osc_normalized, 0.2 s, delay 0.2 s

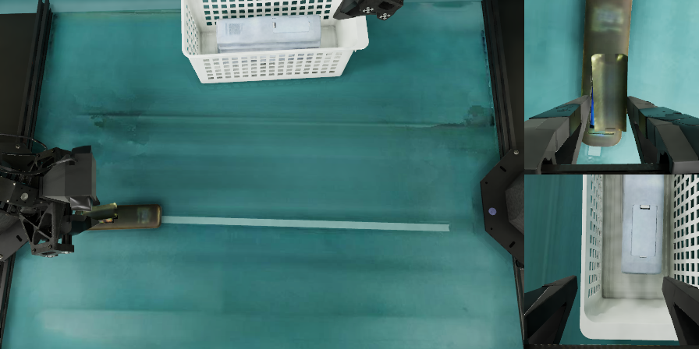R 272 -99 215, -5 52 -85, 100 8 -1, 56. L -27 275 70, -1 -40 -92, -99 -13 7, 23. Camera -164 3 809, 26 0 -96, 1 -100 0

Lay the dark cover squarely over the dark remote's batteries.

[-0.020, -0.027, 0.016, 0.000, 0.000, 0.000, -1.00, -0.001, 0.007, -0.038, 0.056, -0.017, -0.031, 0.40]
